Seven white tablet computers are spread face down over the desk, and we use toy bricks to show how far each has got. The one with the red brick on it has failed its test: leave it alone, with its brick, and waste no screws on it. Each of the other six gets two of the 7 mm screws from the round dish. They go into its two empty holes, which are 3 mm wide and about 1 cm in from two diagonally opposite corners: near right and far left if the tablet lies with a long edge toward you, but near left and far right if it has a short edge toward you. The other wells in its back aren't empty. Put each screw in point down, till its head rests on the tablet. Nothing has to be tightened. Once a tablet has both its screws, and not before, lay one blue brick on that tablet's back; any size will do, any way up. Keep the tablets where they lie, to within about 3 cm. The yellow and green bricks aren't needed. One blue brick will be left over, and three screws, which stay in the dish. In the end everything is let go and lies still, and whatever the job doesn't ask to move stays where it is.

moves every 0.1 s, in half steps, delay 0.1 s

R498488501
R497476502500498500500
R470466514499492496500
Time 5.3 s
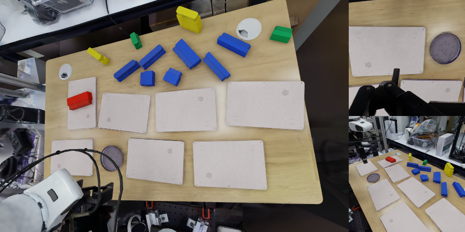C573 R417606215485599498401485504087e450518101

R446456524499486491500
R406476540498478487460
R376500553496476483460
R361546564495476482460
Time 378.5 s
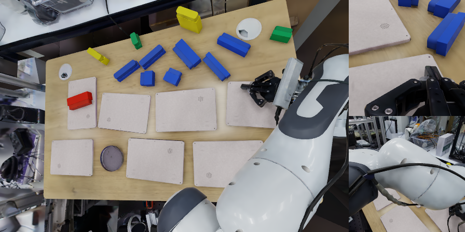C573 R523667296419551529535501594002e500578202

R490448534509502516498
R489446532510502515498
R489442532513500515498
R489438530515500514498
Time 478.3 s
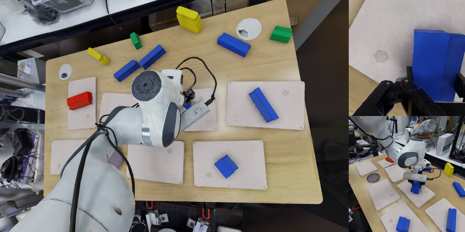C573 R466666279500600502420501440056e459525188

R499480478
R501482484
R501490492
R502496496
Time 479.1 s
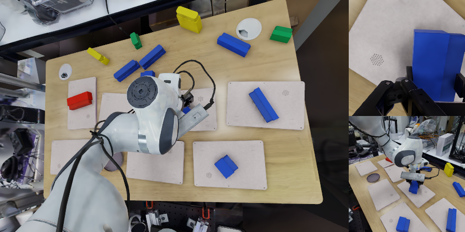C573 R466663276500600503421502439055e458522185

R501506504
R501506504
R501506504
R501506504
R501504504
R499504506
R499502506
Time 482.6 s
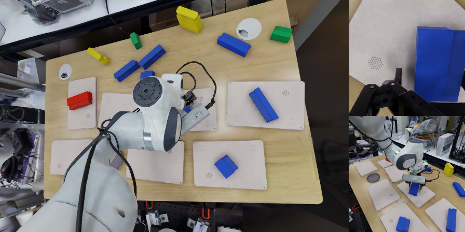C573 R466668277500600502421501439081e459525188

R499498496
R499498496
hold
hold
hold
R502496499
R502496499
R500496500
R500496500
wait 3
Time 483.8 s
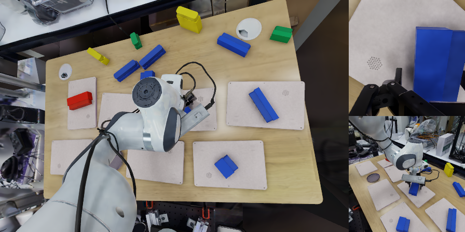C573 R466668277500600503421502439081e459525188

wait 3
R499488498
R499474498
R492448503498510501500
R483424507498518501500
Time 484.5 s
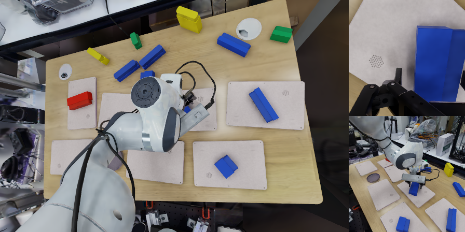C573 R466666278501600503420503440081e458524186

R458414527497532502506
R433412547495544503506
R408428570495554506500
R392448586495558506500
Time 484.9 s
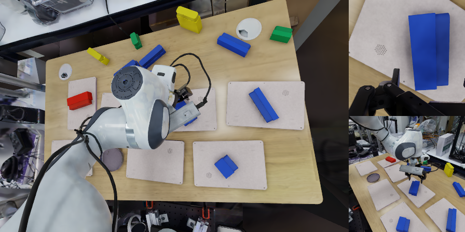C573 R457651284503600503409504459087e454521184

R387472600495560506500
R385492608493560507500
R390514614493560507500
R392530618493562507500
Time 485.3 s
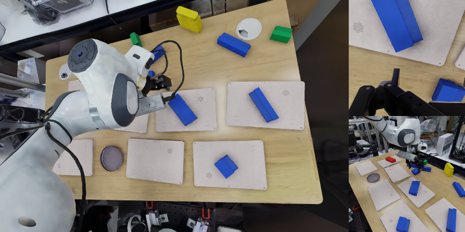C573 R440645296502600503401503488087e449525189

R405542611492558506500
R415550602492554506500
R436552582492546506500
R451554566493538505500
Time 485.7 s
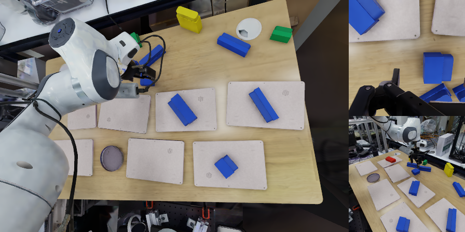C573 R429648307502600502401502512087e445532197

R469552546493528505500
R477550533493522505500
R485542523493514505500
R489538515493510505500
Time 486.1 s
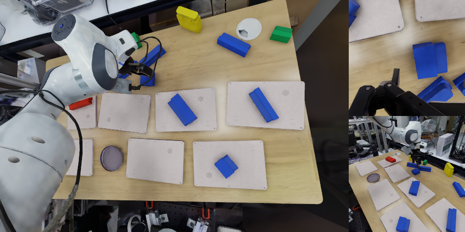C573 R426654312503600502403502524087e442538202

R489532512493506505500
R490528510493504505500
R489524508495502506500
R490522507495502506500
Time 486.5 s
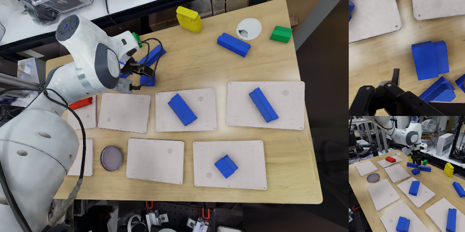C573 R426655312503600502403502525087e442539204

R490520507495502506500
R490518507495502506500
R490518507495502506500
R492518506493500505500
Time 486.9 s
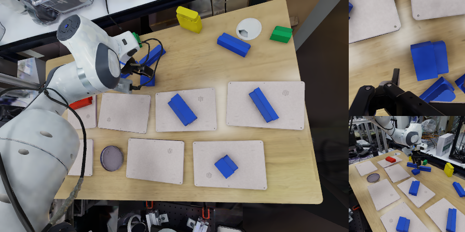C573 R425656312501600501404501526087e442540204

R493514505
R496508505
hold
hold
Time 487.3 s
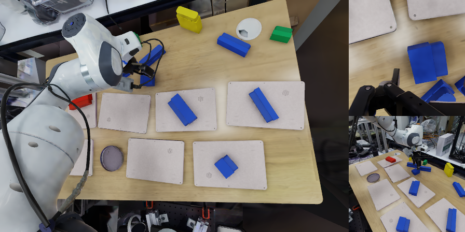C573 R424658313500600499404500526087e442543206

R500494497
R502496496
R501496494
R501498494
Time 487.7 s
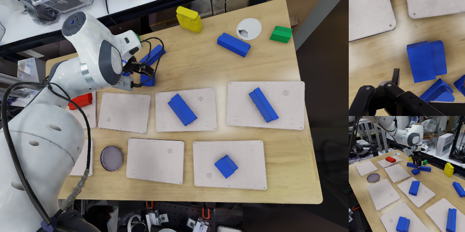C573 R424658314500600499403500525087e442543206

R501498494
R501498494
R501498494
R501498494
R501498494500496500500
R501498494500492500500
R501512494500480500500
R499526496502468499500
R500548497502468499500
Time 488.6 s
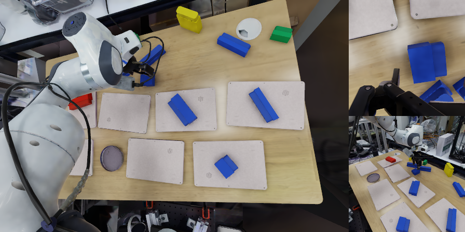C573 R424659313500600498402501518087e442543207

R500566503503474500500
R500570510504482499500
R499566516506488501500
R500552517506492501500
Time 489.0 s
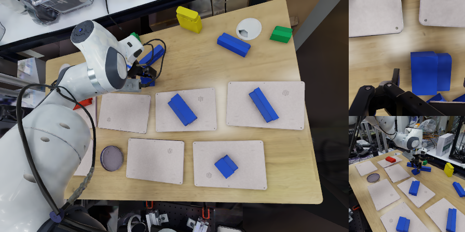C573 R424667311500600497400500508087e442545208

R498538518507496500500
R499526520507496500500
R499520520506498498500
R501516519506498498500
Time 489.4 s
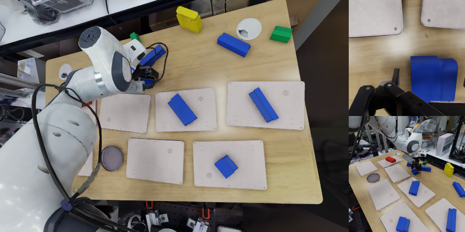C573 R424670311500600497400500507087e441547209

R501514519504498499500
R499514520504498499460
R499514520504498499460
R499512520506498498460
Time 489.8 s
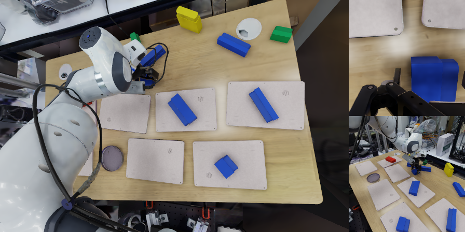C573 R424671311500600497400501506069e442548209

R498512518506498501460
R499508516503500500460
R500506510503502500460
R501506504500502500460
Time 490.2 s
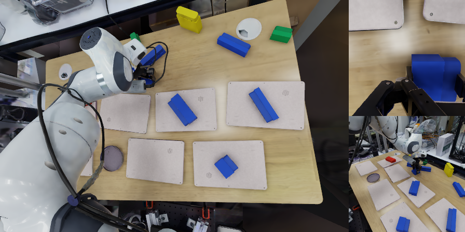C573 R424671313500600499400500505055e442549210

R500506500500502500460
R499506498
R498506497
R498506497
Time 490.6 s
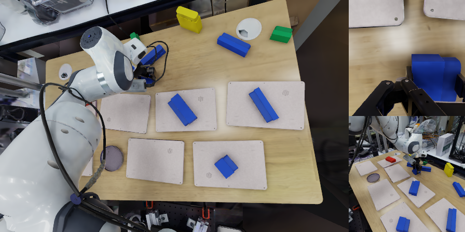C573 R424671314500600499400500505055e442549210

R499506496
R499506496
R499506496
R499506496
R499506496
R499506496
R499506496
R499506496
R499506496
R499506496
R499506496
R499506496
R499506496
R499506496
R499492496
R499480496
R500454483
R501426470
R508408431
R514392392
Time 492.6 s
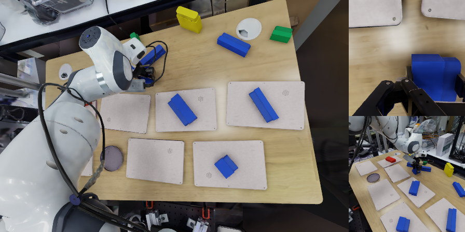C573 R424668312500600500400500505055e443544207

R520396349
R524404319
R525420299500500500490
R527434288
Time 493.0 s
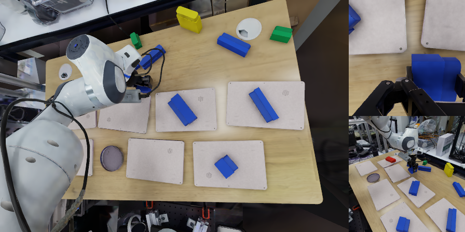C573 R425660296501600499400501504055e444533197

R528444282
R529450281502500503490
R530458283
R532462284
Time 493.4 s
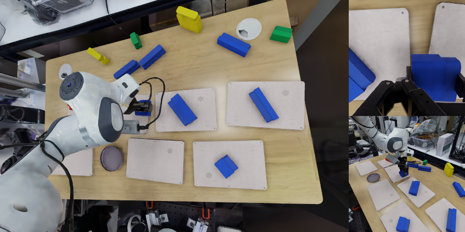C573 R427658269501600498400501504055e444520180

R533470290
R534476295
R532486316
R529494333506498501490
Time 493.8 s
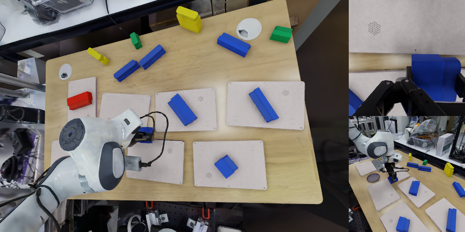C573 R430659240501600497400501504055e444512162

R524504371506498501490
R518510401506498501490
R514512436504498502490
R510512459
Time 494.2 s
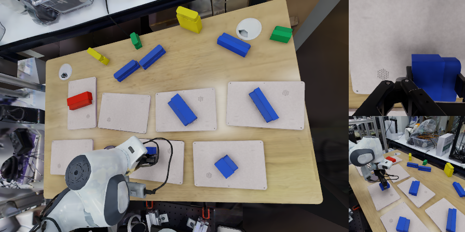C573 R432663227502600497400502503055e444510155

R507506475
R504504485
R505502489
R503502490
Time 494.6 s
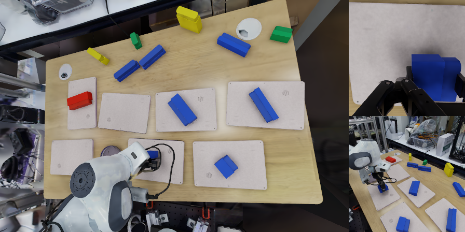C573 R433664225501600498400501503055e444510155

R504500492
R504498492
R504494492
R504492492
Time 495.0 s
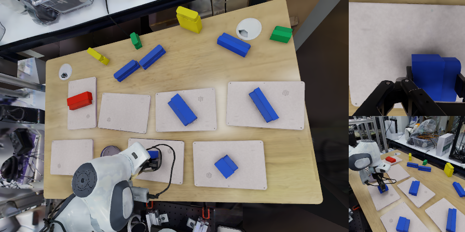C573 R432665225501600498400501503055e444510156

R505492494
R505492494
R505492494
R505490494
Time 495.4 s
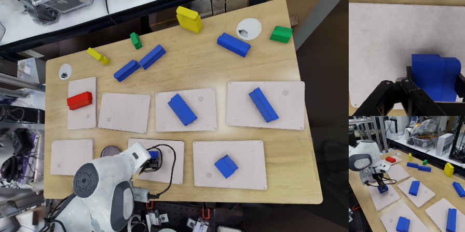C573 R433666224500600498400500503055e444510156

R505490497
R503492498
R502494499
hold
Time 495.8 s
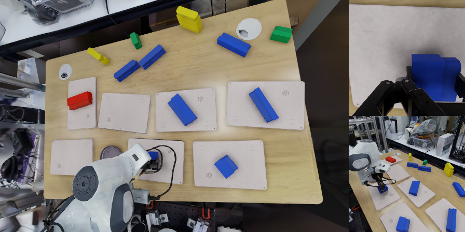C573 R433664224500600499400500503055e444510154

hold
hold
hold
hold
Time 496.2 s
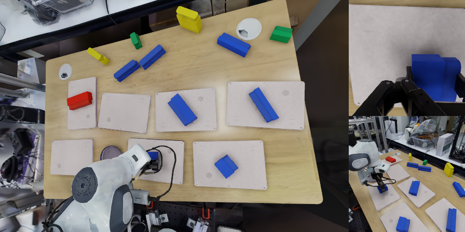C573 R433664224500600499400500503055e444510154

hold
R500510500
R500516500
R500516500
R500520500
R500522503
R499522506
R499524506
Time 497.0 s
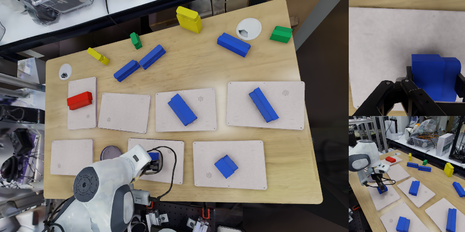C573 R433665223500600498400500503055e444510155

R499522508
R499520508
R500518510
R500516510
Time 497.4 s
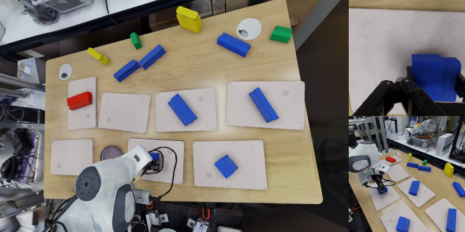C573 R433667223500600498400500503055e444510156

R500514510503500500526
R500514510503500500526
R500512510502500499526
R501512509502500499519
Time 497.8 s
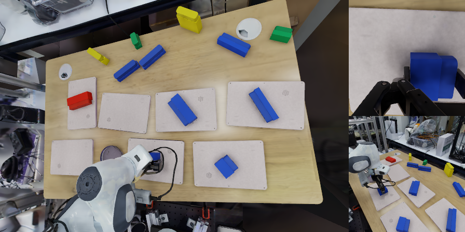C573 R433667223500600498400500503071e444510158

R500510507502500499510
R500508507
R502504506
R502502506
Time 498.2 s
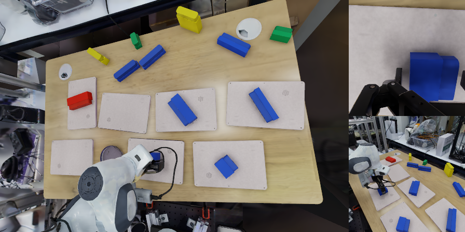C573 R433669223500600499400500502081e444511159

R502500503
hold
hold
hold
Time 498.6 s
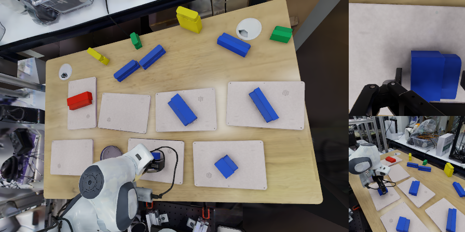C573 R433669224500600499400500503081e444511159

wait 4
R499484498
R497470500
R494440512500508500500
R489414520500514500500
R473396558498528501500
R460390592498538501500
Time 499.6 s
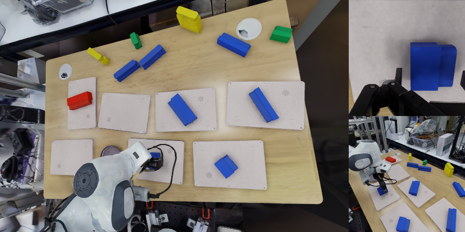C573 R432659230501600500401501511081e444510155

R444406625498544501491
R437428647497544502491
R435454661494544502494
R433478669492542503500
